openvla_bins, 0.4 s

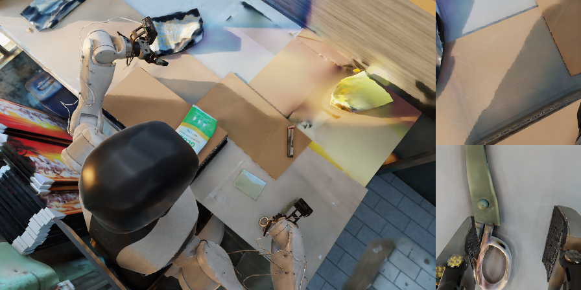R 293 328 1110, 26 5 96, 65 73 -22, 56. L -230 -390 1075, 74 -17 65, 42 87 -24, 120. Camera 1198, 0 -27 -96

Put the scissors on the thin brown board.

120 120 141 128 125 117 120 128 128 128 128 128 128 255
